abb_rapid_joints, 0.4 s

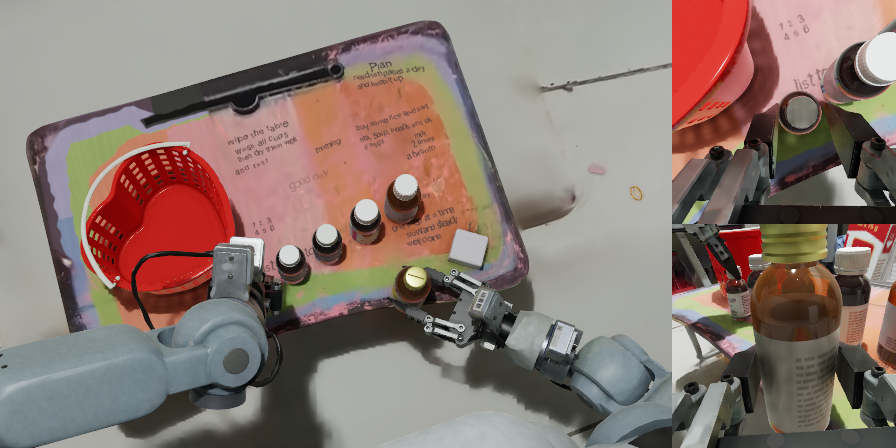R joints -106 47 21 109 23 25 -21, 295 -129 55, 70 69 -18, 71 -71 0, 48. L joints -24 -47 87 -129 -126 9 -62, 366 60 78, 39 -16 -91, -38 -92 -1, 33. Camera 109 32 1204, 25 -9 -96, -33 -94 0
T_ROB_R: MoveAbsJ [-106.3,46.8,21.4,108.7,22.6,25.0,-20.7], vmax, fine, tool0;
T_ROB_R: g_MoveTo 48.0;
T_ROB_L: MoveAbsJ [-24.1,-46.7,87.3,-128.8,-126.2,9.3,-61.8], vmax, fine, tool0;
T_ROB_L: g_MoveTo 33.4;

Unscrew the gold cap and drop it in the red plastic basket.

T_ROB_R: MoveAbsJ [-109.4,44.1,25.3,118.2,23.6,18.5,-18.2], vmax, fine, tool0;
T_ROB_R: g_MoveTo 4.3;
T_ROB_L: MoveAbsJ [-27.6,-40.8,85.6,-133.1,-124.4,11.6,-57.5], vmax, fine, tool0;
T_ROB_L: g_MoveTo 48.4;
